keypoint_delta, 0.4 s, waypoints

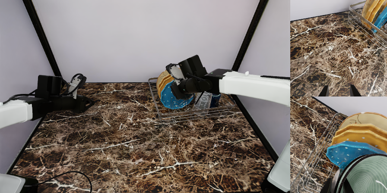R 137 455 589, -27 65 71, 83 -22 51, 17. L -242 482 524, 52 55 65, 84 -19 -51, 31. Camera 667, 0 65 76, 100 0 0

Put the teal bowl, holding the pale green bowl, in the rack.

R501511510521494514493501495 L500501500503499498496501502
